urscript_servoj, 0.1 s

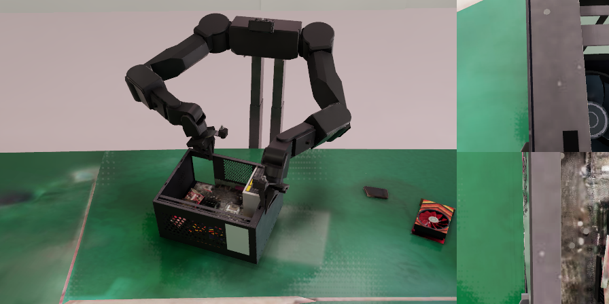R joints -70 34 75 -83 -79 34 73, 471 -97 197, 0 36 -93, 99 -16 -6, 5. L joints 65 -15 -58 54 54 21 -65, 681 134 179, 50 -8 -86, -17 -98 -1, 4. Camera 1902 313 1234, -80 -19 -56, -23 97 0
servoj([-1.2252, 0.5922, 1.3070, -1.4454, -1.3761, 0.5987, 1.2789]) # right
rq_move(242) # right
servoj([1.1403, -0.2639, -1.0125, 0.9488, 0.9363, 0.3706, -1.1377]) # left
rq_move(244) # left

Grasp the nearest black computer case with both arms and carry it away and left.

servoj([-1.2990, 0.4899, 1.2914, -1.2789, -1.3789, 0.7116, 1.2696]) # right
rq_move(255) # right
servoj([1.2126, -0.2901, -0.9680, 0.8957, 0.9458, 0.3501, -1.1068]) # left
rq_move(255) # left
